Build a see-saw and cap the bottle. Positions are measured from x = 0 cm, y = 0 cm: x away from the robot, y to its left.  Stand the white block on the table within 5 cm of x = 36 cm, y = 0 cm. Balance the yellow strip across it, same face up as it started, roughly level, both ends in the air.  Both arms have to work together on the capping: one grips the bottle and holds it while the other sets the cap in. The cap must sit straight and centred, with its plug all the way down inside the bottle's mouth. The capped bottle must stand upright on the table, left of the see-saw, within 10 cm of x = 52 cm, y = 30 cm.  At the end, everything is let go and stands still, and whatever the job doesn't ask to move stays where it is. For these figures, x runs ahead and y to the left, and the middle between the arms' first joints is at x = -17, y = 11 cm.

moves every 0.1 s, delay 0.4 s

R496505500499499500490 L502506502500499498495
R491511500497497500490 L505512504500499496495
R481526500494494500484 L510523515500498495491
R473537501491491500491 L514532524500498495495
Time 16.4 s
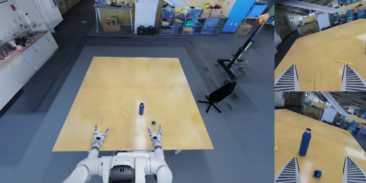C549 R549771374500535594594469512119e527735212 L420768372499535594595529490119e369710230

R466548502487488501485 L517536538500499497492
R462553503485487502490 L518537546500499499495
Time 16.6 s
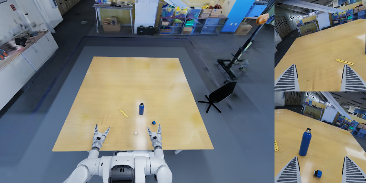C549 R547773374498537593594469514108e528736212 L422771372499535594596527491114e369713232

R462555503483486502484 L519535554500498500491
R463556502482484502490 L520533557499497500494
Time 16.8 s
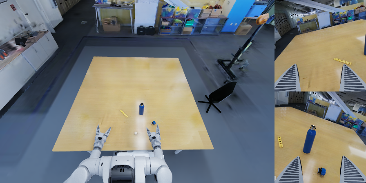C549 R542780374493543590593470522098e531740214 L425779375499537593597522492109e369722237

R464554502480483501493 L521531560497496499491
R464553502479482500500 L523530560496495498495
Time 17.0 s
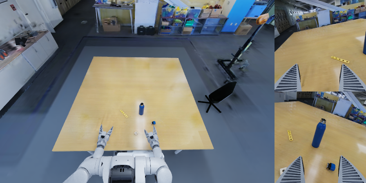C549 R534791373484552584591475533087e536747219 L430789382500539592598520492103e370733246

R471545505482484499500 L526529559494492497492e557553552
R476539507485486498500 L530530557492490496495e568547553
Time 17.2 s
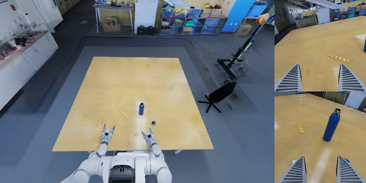C549 R526804372474563573587482546077e543756228 L435798391499541591598519492097e374745256

R483526508491491498500 L536528554489487493500
R493515511496496499500e497508525 L540527551487484491500
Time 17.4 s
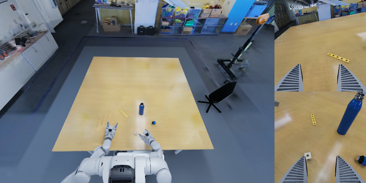C549 R517815371464573558580492560076e551764241 L439806402497545589598518494092e382756267

R496507506e490504508 L544522543485481489500e602511557
R496501503 L545518535484479488500e605495553
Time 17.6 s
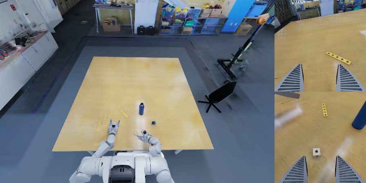C549 R511824370459579545573498568076e558769254 L444813412492551586599516500086e394765277

R498499501 L543514522486480488500
L540509514490483489500
